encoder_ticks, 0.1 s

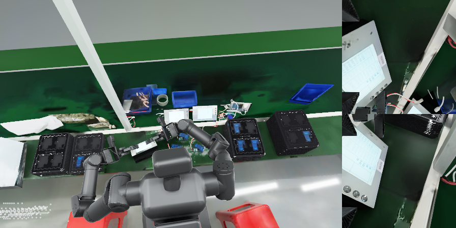R joints -44 -17 55 -75 -96 59 -13, 395 131 56, -4 73 -68, 39 -62 -68, 108. L joints 12 44 9 -104 96 66 10, 358 238 60, 39 -62 -69, 4 -73 68, 108. Camera -118 0 1409, 48 -3 -88, -10 -100 -2
1549,1856,2674,1200,957,2717,1905,108,2182,2546,2147,862,3142,2796,2165,108

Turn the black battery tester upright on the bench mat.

1550,1860,2681,1208,968,2711,1916,108,2177,2539,2137,869,3127,2789,2156,108
